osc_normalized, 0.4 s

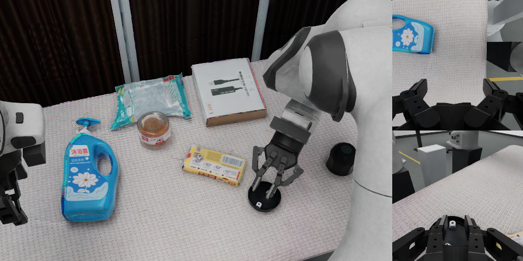R 376 -242 50, -59 63 -51, 72 70 4, 28. L 324 247 296, -3 -1 -100, -100 -1 3, 85. Camera -111 45 949, 61 -15 -78, -24 -97 0

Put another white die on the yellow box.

[0.001, -0.001, 0.004, -0.010, -0.008, -0.008, 0.34, 0.000, 0.000, 0.000, 0.000, 0.000, 0.000, -1.00]
